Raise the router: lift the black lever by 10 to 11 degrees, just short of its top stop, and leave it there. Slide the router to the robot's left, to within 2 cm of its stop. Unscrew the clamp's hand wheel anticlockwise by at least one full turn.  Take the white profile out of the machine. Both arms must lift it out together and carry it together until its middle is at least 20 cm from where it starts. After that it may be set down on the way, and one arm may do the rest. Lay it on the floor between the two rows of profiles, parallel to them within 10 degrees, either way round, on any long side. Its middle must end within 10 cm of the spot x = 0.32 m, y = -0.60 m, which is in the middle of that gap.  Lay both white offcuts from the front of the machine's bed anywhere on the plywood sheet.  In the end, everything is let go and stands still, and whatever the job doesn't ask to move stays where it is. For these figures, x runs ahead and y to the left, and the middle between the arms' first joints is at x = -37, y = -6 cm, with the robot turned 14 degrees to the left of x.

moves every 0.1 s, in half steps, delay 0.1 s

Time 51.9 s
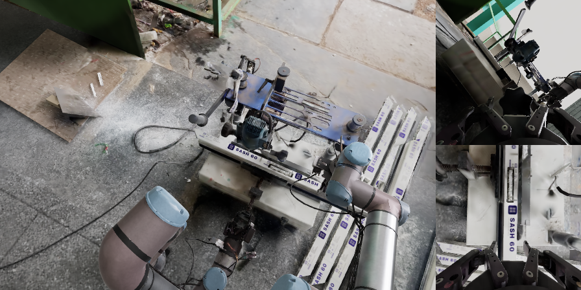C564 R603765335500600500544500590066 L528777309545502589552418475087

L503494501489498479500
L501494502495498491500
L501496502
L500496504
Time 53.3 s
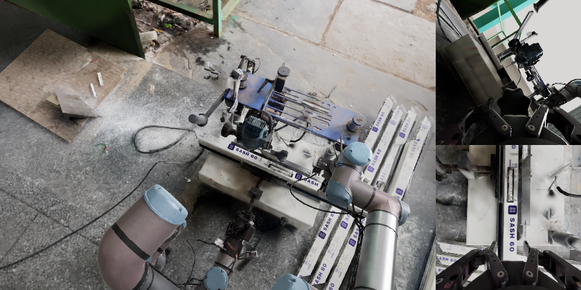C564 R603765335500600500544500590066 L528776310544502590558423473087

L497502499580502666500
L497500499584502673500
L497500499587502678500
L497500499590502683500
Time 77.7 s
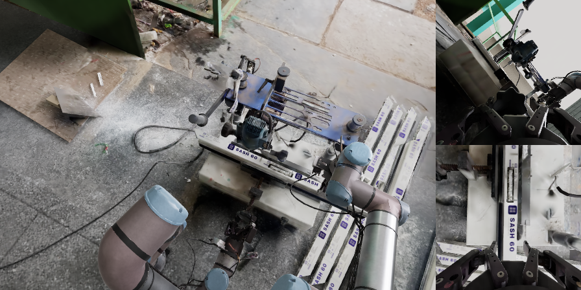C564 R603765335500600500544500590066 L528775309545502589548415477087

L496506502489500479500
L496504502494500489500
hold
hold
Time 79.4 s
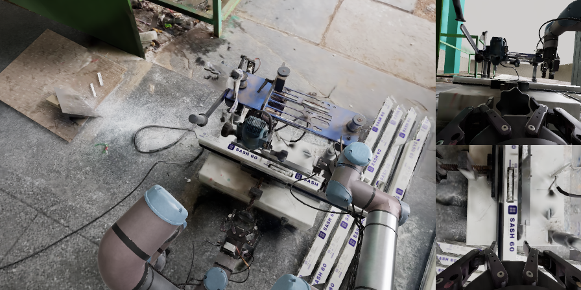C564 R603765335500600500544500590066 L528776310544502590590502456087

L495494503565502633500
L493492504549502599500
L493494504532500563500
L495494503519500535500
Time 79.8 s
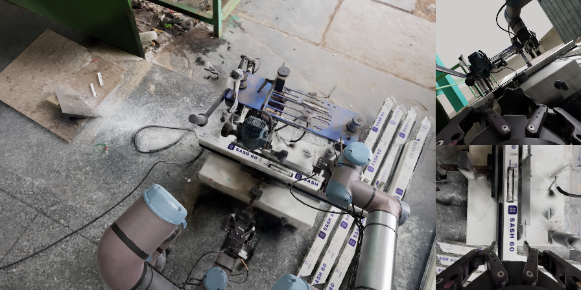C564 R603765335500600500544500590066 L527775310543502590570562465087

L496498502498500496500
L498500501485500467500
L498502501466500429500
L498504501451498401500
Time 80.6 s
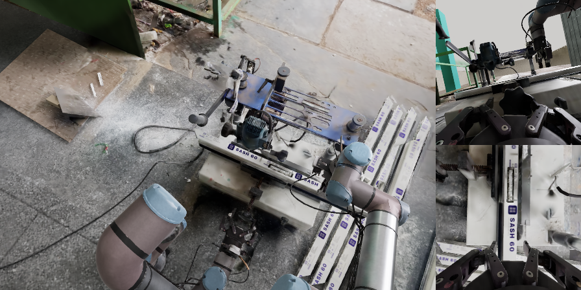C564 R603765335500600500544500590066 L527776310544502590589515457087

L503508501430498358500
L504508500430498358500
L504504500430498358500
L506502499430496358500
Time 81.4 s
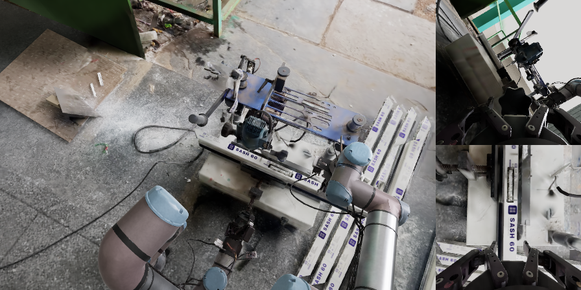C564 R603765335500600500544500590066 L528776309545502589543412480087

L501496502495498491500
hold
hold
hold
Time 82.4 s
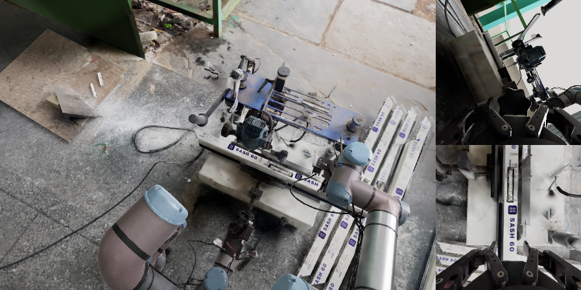C564 R603765335500600500544500590066 L528776310544502590541411482087

L498502501562502628500
L498502501576502654500
L498500501582502669500
L498500501586502676500
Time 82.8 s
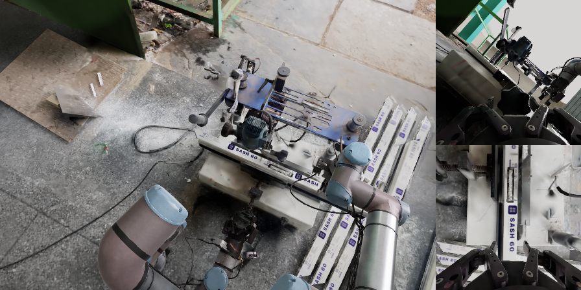C564 R603765335500600500544500590066 L528776310544502590574442465087

L498500501589502682500
L498500501593504689500
L496498502595504697500
L496496502598504702500
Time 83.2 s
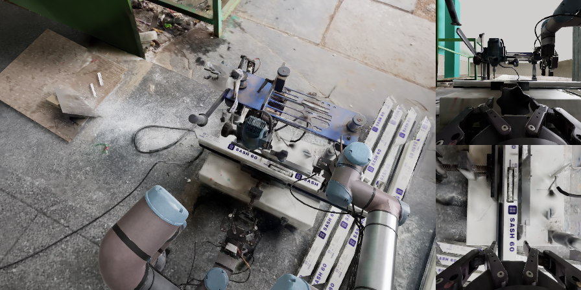C564 R603765335500600500544500590066 L528776310543502590588519457087

L494494501580502666500
L494492501563502630500
L494492501546502593500
L496494500529502557500
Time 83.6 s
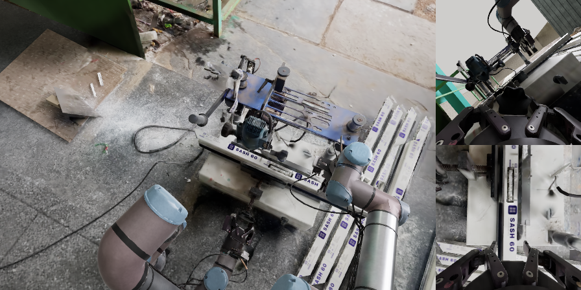C564 R603765335500600500544500590066 L527775310543502590560574470087

L496498500506502511500
L497500499489500476500
L497502499470500437500
L497504499454500407500
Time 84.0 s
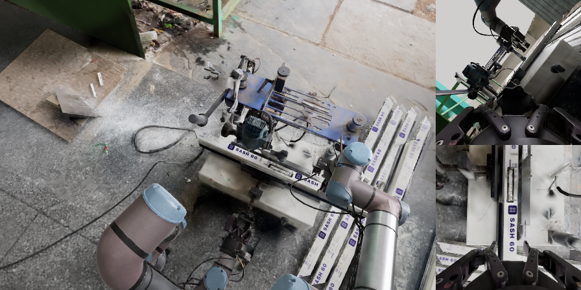C564 R603765335500600500544500590066 L527775310543501590558577472087

L497506499445500386500
L497508499439500374500
L499508498436500369500
L499508498434500365500
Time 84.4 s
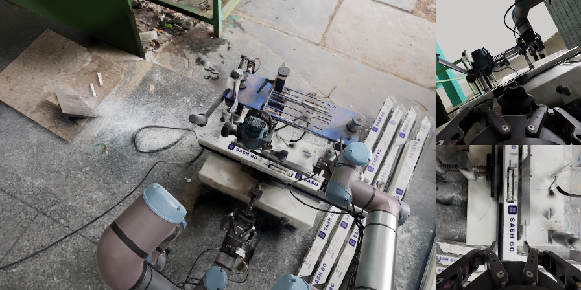C564 R603765335500600500544500590066 L527775311543502590582541460087

L501508497434500365500
L501508497433498363500
L503508496433498363500
L504508495435498362500
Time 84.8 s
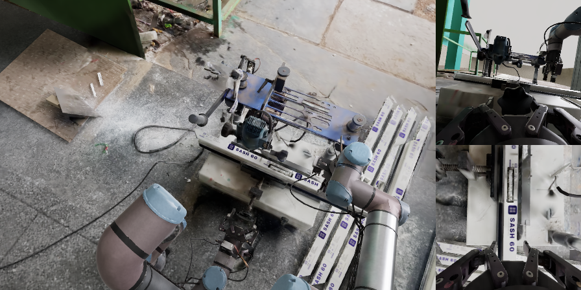C564 R603765335500600500544500590066 L527776310544502590586471459087

L504506495435498362500
L506504494435498362500
L506498494451500397500
L505494497466500429500
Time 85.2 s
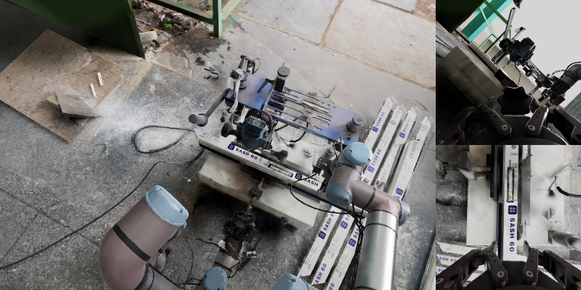C564 R603765335500600500544500590066 L527777310544502590560425472087

L504494498481500460500
L502496499490500481500
L502498499495500491500
hold
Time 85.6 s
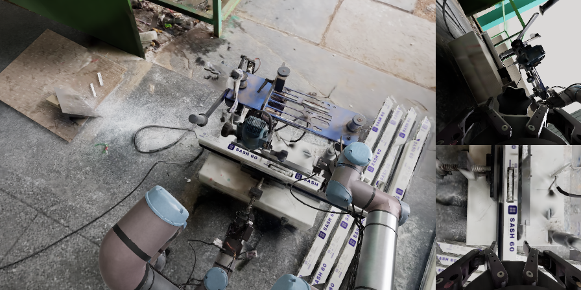C564 R603765335500600500544500590066 L528776310544502590541411481087

hold
hold
hold
hold
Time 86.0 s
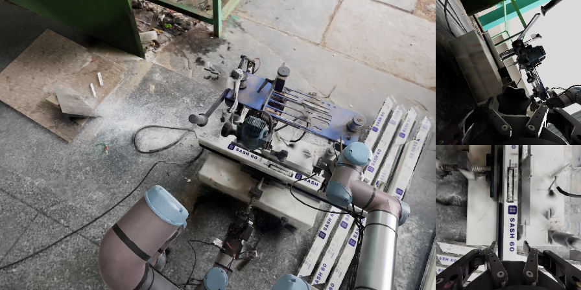C564 R603765335500600500544500590066 L528776310544502590540410482087

L495500487
L489500476
L473498446
L462498416
L449496418494496497500
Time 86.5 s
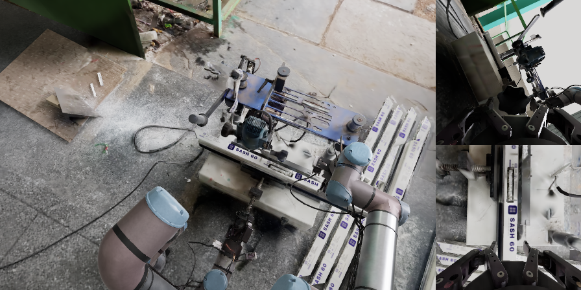C564 R603765335500600500544500590066 L527776307544502590540410482087

L441494425489490492500
L431488460475476484500
L424484489462462475500
L400490522448440467500
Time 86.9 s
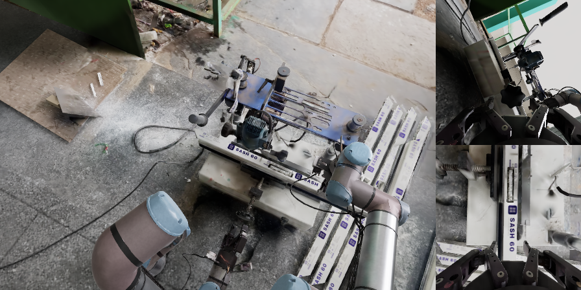C564 R603765335500600500544500590066 L520775299540504591538408488087

L381496544435424460500
L354508565428404455500
L335518578422390451500
L327526575421380450500
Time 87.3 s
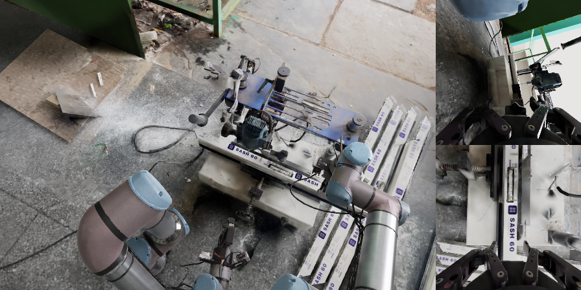C564 R603765335500600500544500590066 L507774304515523596522404520087

L323532568422374449500
L332534547424370448500
L341534529429366448500
L353532514432364446478
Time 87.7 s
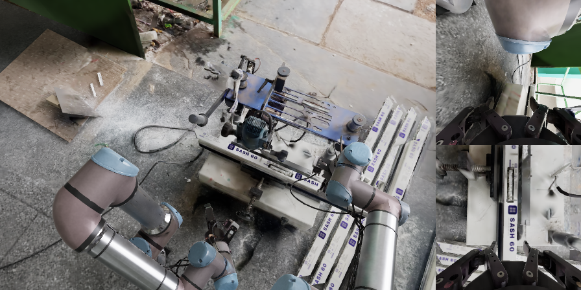C564 R603765335500600500544500590066 L485778313476554581483416551087

L363530503435364447478
L390518498438362445478
L413508495441362441490
L437496493444362439494
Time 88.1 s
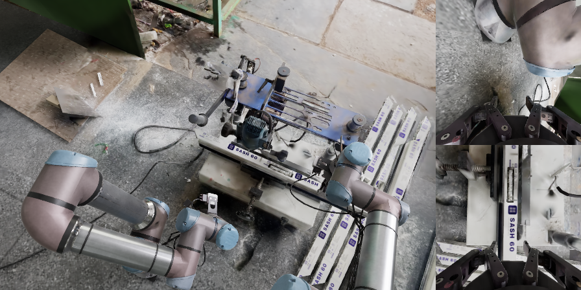C564 R603765335500600500544500590066 L467782314454582535431443545065

L451486494448362437500
L468470513452364437500
L481456533458364434500
L492440561461364432500
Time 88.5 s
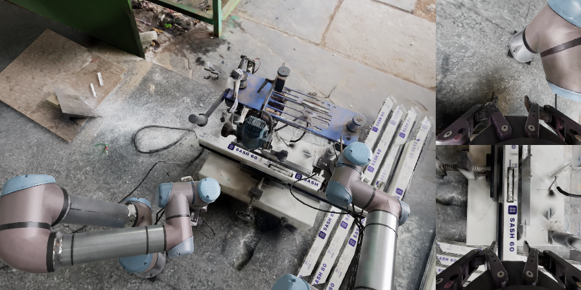C564 R603765335500600500544500590066 L461780314470595492405470505065

L499426582465362430500
L499418607470368432500
L494414628474374435500
L484410659479382436500
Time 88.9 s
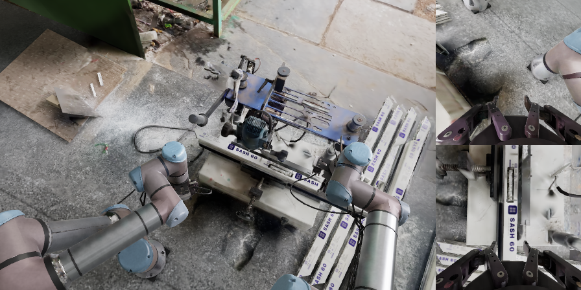C564 R603765335500600500544500590066 L461772323508595471412494454065

L473406685483390439500
L470414701486402444500
L469424708487414450500
L477444719487430459500
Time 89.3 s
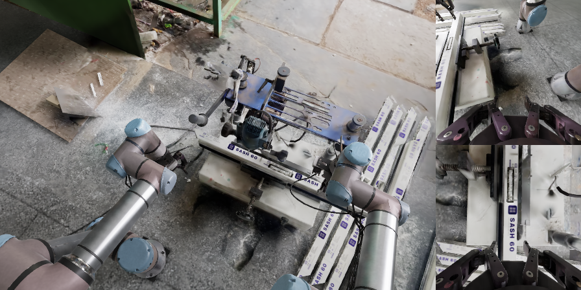C564 R603765335500600500544500590066 L459763342539588475437506423065

L488462727485444465500
L506482713485460472500
L521498698486472478500
L557522669483488486500
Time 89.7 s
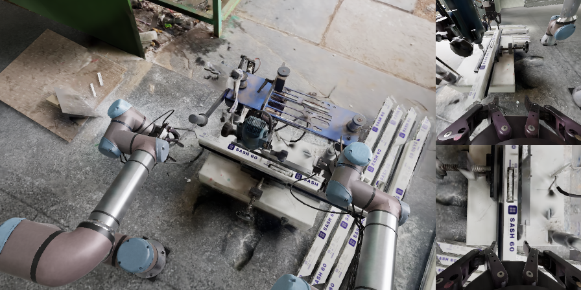C564 R603765335500600500544500590066 L458757368558580482460509409065

L591540647484502491500
L611552622484510495500
L626558603484516500500
L610550577487516500500
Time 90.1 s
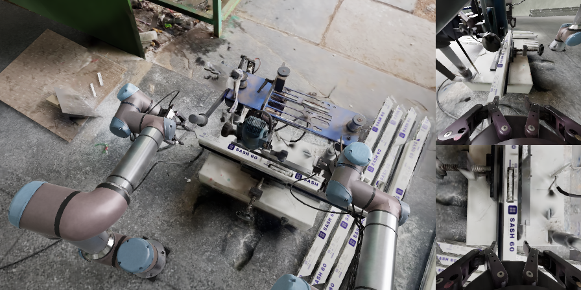C564 R603765335500600500544500590066 L466760387562575479462505408065

L590540558489514501500
L562528535494510501500
L540516519496506500500
L523510508
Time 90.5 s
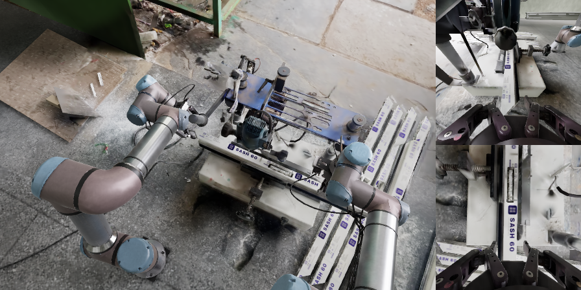C564 R603765335500600500544500590066 L477766395560575472457500410065

L514504504
L509502500
L506502499
L506502499
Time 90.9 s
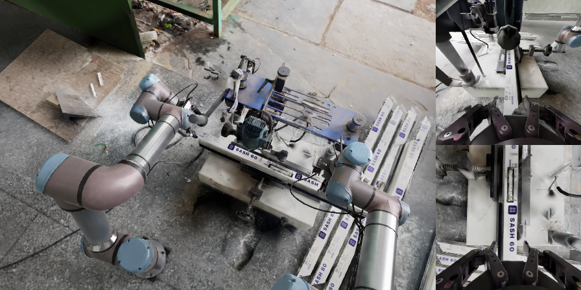C564 R603765335500600500544500590066 L479766396560574471457500410065

L504500498
hold
hold
hold
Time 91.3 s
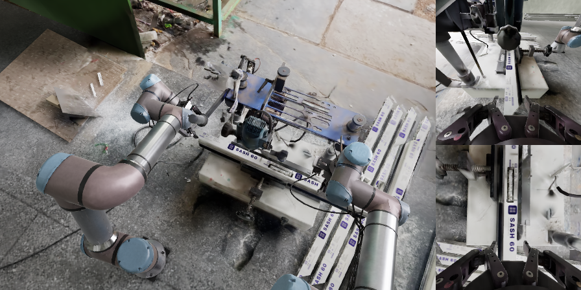C564 R603765335500600500544500590066 L479767396560574470456499410065

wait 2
R499514498 L504512495
R498528496 L510524490
R498546496 L521538484
R498562496 L530550479
R498562496 L532552480
R499560498 L532550480
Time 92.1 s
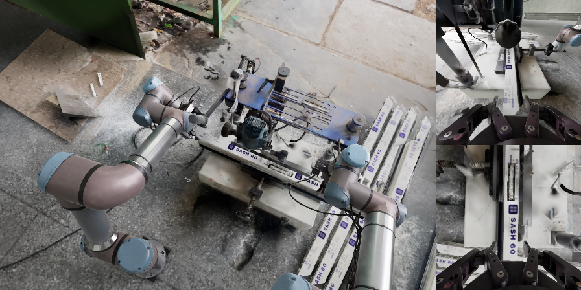C564 R603770334500600500544500590066 L481770394560574471456500410065

R499548498 L526540486
R499538498 L521530489
R499524498500500500460 L514520492500500500460
R500516500500500500460 L507512496500500500460
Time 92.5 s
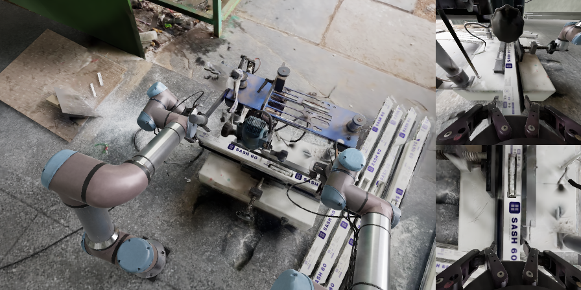C564 R603776334500600500544500590066 L485775392560574471456500410065

R500508500500500500460 L503508496500500500460
R500506500 L501506497
R500504500500500500470 L501504497500500500472
R499504498498500501481 L501504497498500501481
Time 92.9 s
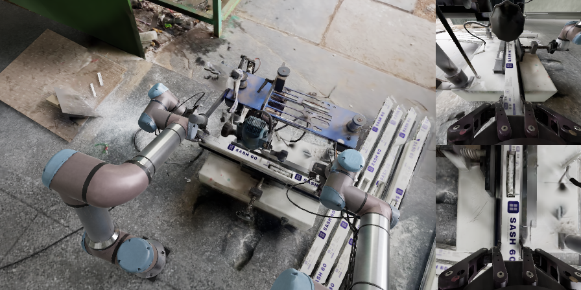C564 R603777334500600501544499590041 L485775392560574471456500410041

R499504498498500501481 L499504498498500501481
R497504499498500501481 L499504498498500501481
R497504499 L499504498
R497504499 L499504498
R498496496 L498498496
R497488495 L497490495
R493486488 L496486488
R490484482 L492484481
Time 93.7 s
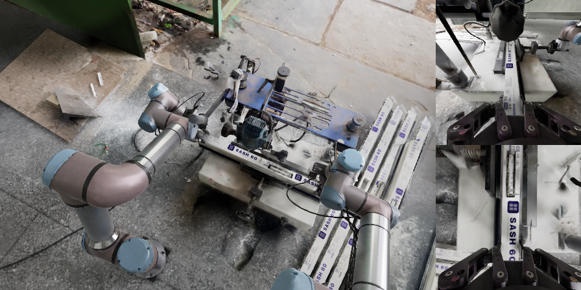C564 R603776334500600500544500590041 L485775392560574470456500410041

R491478484 L493478483
R491476484 L492476481
R492462489 L493462488
R494446494 L495446491
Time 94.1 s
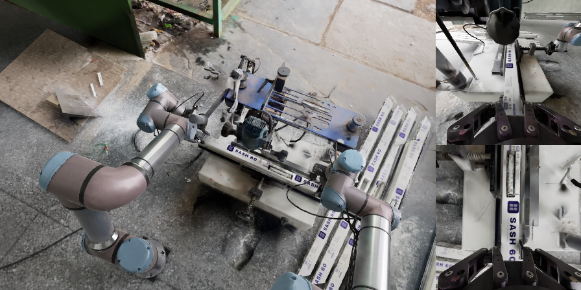C564 R602774332500600500544501590041 L485773390560574470456500410041

R496440497 L497440495
R498436501 L499436498
R498446501 L500446500
R498456501 L500456500
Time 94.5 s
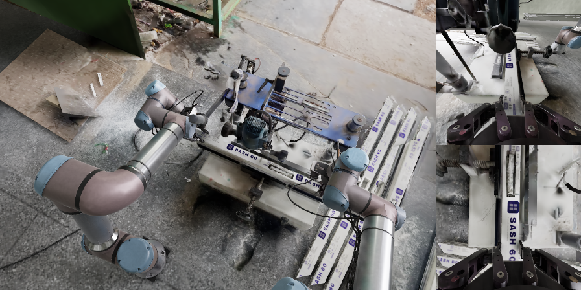C564 R601768331500600499544501590041 L484767389560574470456499410041

R499468503 L500468500
R499480503 L500480500
R499486503 L500486500
R499492503 L500492500
